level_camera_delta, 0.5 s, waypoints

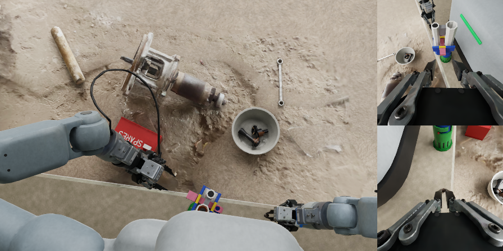R 250 1392 8, -53 85 1, 2 0 100, 10. L -54 1197 97, 60 73 -32, -47 0 -88, 40. Camera 1551, 0 98 21, 100 0 0

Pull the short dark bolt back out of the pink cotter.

R498514500500500500490 L501500500500500500501
